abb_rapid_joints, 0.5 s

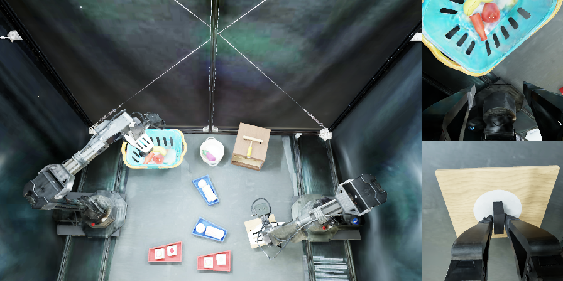R joints 24 -7 41 -11 62 105, -74 -229 73, 21 -3 -98, 27 -96 8, 12. L joints 47 -11 9 0 94 -3, 209 284 254, -2 2 -100, -66 -75 0, 62. Camera -222 7 1252, 43 -1 -90, 1 -100 2
T_ROB_R: MoveAbsJ [23.9,-7.0,41.4,-11.3,61.5,104.9], vmax, fine, tool0;
T_ROB_R: g_MoveTo 11.7;
T_ROB_L: MoveAbsJ [47.4,-11.4,8.7,0.4,93.9,-2.6], vmax, fine, tool0;
T_ROB_L: g_MoveTo 61.8;

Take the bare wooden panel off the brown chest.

T_ROB_R: MoveAbsJ [25.6,-7.0,46.0,4.6,50.2,91.9], vmax, fine, tool0;
T_ROB_R: g_MoveTo 0.0;
T_ROB_L: g_MoveTo 61.7;
